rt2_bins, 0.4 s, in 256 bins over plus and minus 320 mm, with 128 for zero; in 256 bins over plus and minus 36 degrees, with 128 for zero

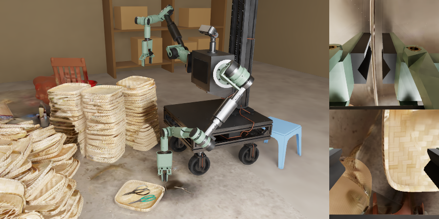R 250 -501 644, 0 -12 -99, 85 53 -6, 74. L 340 153 20, -1 0 -100, -96 26 1, 10. Camera 895 1678 1094, -32 -88 -34, -94 34 0

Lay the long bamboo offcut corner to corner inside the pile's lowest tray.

0 128 128 128 128 128 128 0 133 131 146 130 129 136 255
